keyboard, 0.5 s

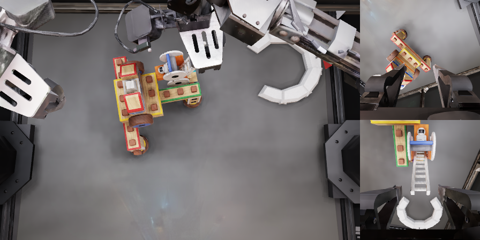R 41 490 210, 0 100 -1, -19 1 98, 55. L -211 416 104, 17 98 6, -83 11 54, 50. Camera 712, 0 99 14, 100 0 0

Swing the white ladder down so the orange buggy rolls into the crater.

R> d1 f9 s1
